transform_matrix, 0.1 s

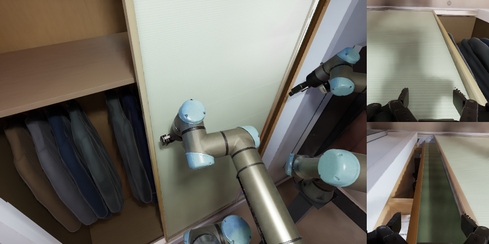R 372 -357 1418, 47 1 -88, -1 100 0, 88. L 376 378 1413, 48 0 -88, 0 100 0, 69. Camera -155 615 2063, 64 -34 -69, -47 -88 0
right matrix: -0.882 -0.011 0.471 0.372 -0.009 1.000 0.006 -0.357 -0.471 0.002 -0.882 1.418; gripper: 0.088
left matrix: -0.876 0.004 0.482 0.376 0.004 1.000 -0.001 0.378 -0.482 0.001 -0.876 1.413; gripper: 0.069

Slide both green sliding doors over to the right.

left matrix: -0.854 0.040 0.519 0.375 0.033 0.999 -0.022 0.394 -0.519 -0.001 -0.855 1.413
